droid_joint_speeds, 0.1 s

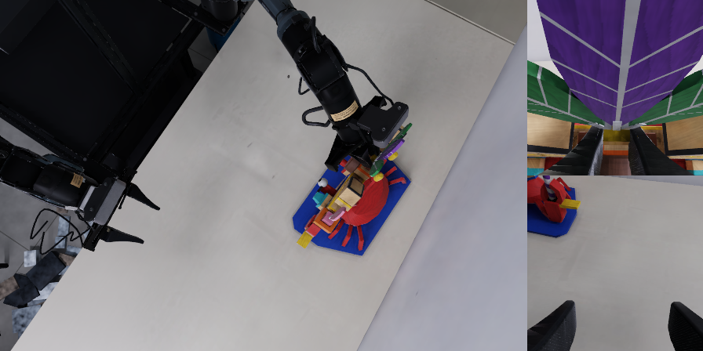R joints 13 37 -25 -2 30 2, 223 -267 227, 79 11 -60, 16 -99 2, 62. L joints -31 119 -127 16 61 -29, 520 72 268, 67 -8 -74, -7 -100 4, 20. Camera 453 -195 964, -12 18 -98, 84 55 0

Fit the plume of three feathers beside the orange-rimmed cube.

[0.00, 0.00, 0.00, 0.00, 0.00, 0.00, 0.37, -0.01, -0.06, 0.16, 0.04, -0.13, -0.11, 1.00]
